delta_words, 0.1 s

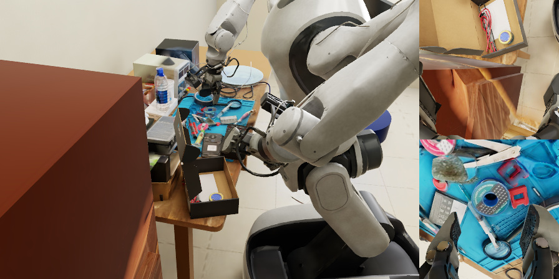R 2 709 1392, -14 98 -10, -55 0 83, 71. L 92 525 747, -32 64 70, 87 50 -6, 120. Camera 786, 0 54 84, 100 0 0

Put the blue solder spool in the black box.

R right 1 down 19 away 1 tipaway 0 close 1 L right 0 tipaway 0 open 1
